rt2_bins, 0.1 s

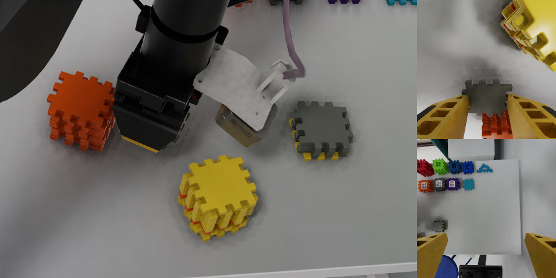R 276 -352 301, 46 1 -89, 0 -100 -2, 94. L 239 54 37, -2 3 -100, -88 48 3, 43. Camera -247 215 721, 54 -24 -81, -15 -97 19

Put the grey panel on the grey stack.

0 128 128 128 128 128 128 0 128 115 133 127 128 137 151
